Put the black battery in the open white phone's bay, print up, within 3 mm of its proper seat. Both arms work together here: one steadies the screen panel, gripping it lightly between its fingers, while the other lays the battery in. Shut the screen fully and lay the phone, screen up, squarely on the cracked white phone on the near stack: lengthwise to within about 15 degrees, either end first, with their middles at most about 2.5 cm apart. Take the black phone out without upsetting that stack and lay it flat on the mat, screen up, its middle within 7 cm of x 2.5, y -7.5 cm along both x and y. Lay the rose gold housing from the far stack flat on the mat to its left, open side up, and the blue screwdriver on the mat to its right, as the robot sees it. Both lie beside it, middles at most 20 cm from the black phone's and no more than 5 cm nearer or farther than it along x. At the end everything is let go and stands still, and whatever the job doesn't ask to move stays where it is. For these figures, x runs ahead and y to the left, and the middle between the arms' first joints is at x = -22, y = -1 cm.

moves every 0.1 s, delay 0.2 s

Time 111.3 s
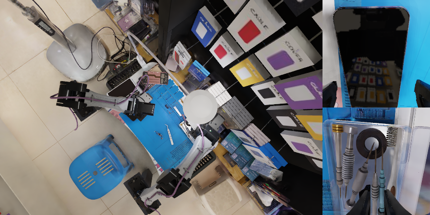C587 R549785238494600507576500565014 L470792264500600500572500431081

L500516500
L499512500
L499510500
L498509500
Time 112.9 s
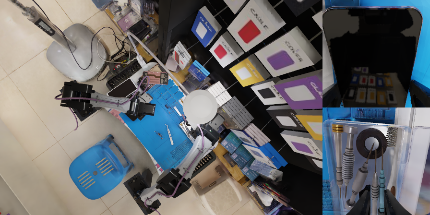C587 R549785238494600507576500565014 L470797264498600501573502432070

L523485464500512499500
L517490469500511500500
L512491476500509501500
L510490481500508501500
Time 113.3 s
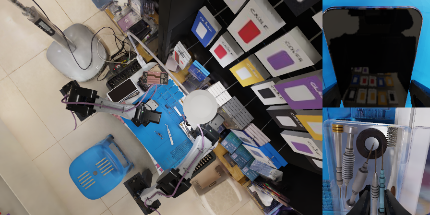C587 R548785238494600507576500565014 L477795255499600500568501427070

L510489484500507500500
L508489486500507499500
L507489487500506499500
L506489488500506499500
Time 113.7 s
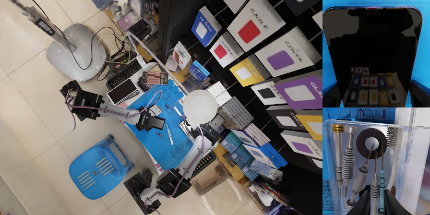C587 R548785238494600507576500565014 L480795250498600501564502423070

L507489488500506499500
L507489488500506499500
L507489489500506499500
L505489491500505499500
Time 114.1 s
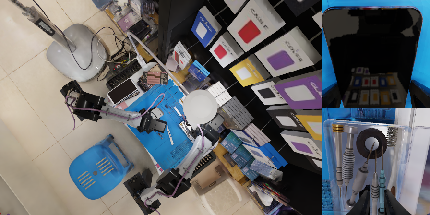C587 R548785238494600507576500565014 L482796247497600501562502421070

L503489494500504499500
L502488496500503499500
L502488496500503499500
L503488496500503499500
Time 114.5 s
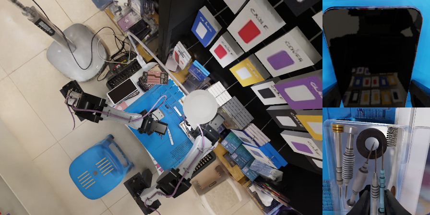C587 R548785238494600507576500565014 L483796245497600501560502420070

L503488496500503498500
L503490496500503498500
L501493498
L501494499
